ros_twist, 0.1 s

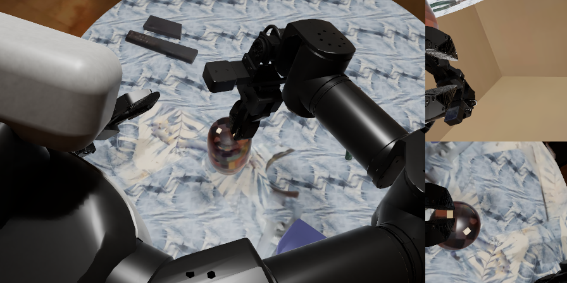R 415 -94 170, -21 21 -96, 67 74 1, 12. L 392 96 223, 63 -64 43, -54 4 84, 40. Camera -34 -266 967, 44 23 -87, 45 -89 0

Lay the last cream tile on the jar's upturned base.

right_twist: {linear: {x: -0.005, y: 0.003, z: -0.016}, angular: {x: 0.00, y: 0.00, z: 0.00}}
right_gripper: {position: 0.000}
left_twist: {linear: {x: 0.000, y: 0.000, z: 0.000}, angular: {x: 0.00, y: 0.00, z: 0.00}}
left_gripper: {position: 0.040}
